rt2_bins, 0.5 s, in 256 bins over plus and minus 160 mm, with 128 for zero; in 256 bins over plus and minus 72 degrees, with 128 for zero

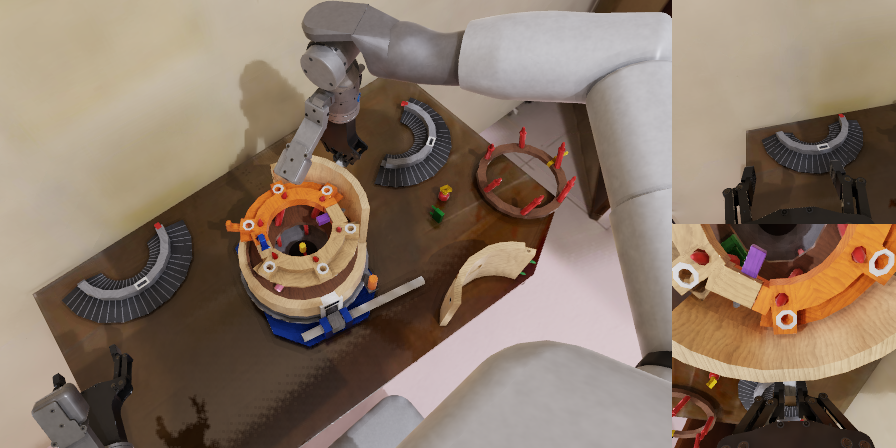R 512 -291 213, 3 -9 -100, 96 28 1, 11. L 469 216 214, 96 -15 -25, -16 -99 -1, 72. Camera 130 48 901, 37 -31 -88, -65 -76 0

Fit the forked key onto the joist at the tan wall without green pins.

0 128 128 122 128 128 128 255 128 128 128 128 128 128 0
